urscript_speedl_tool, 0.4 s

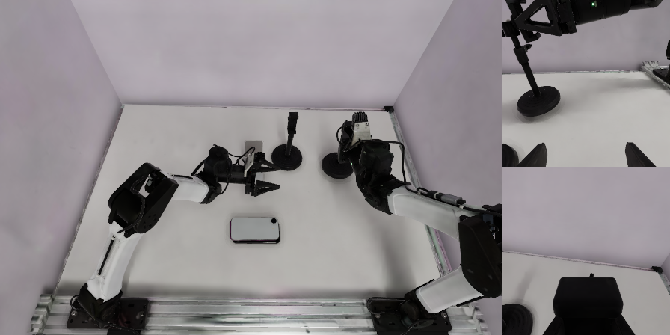R 301 668 563, -3 21 98, 99 -12 5, 35. L 84 757 463, 100 3 -6, -6 1 -100, 62. Camera 888, 1 84 55, 100 -1 0

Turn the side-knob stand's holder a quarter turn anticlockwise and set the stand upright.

speedl(in_tool([-0.070, 0.017, 0.032, -0.04, 0.00, 0.01]), a=5) # right
rq_move(255) # right
speedl(in_tool([0.000, 0.000, -0.001, 0.00, 0.00, 0.00]), a=5) # left
rq_move(86) # left
